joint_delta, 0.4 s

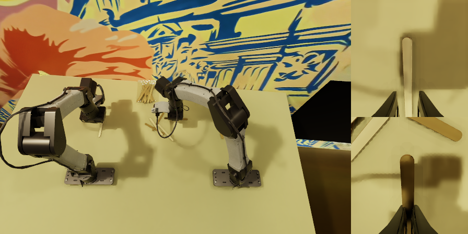R joints 44 117 85 -58 0 -45, 272 -46 48, 0 0 -100, 100 -2 0, 8. L joints 0 87 48 -47 0 0, 249 311 47, 7 0 -100, 0 -100 0, 21. Camera -192 -32 925, 47 -2 -88, 1 -100 2

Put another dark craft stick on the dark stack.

R455409417499519657498 L384510569426492263501
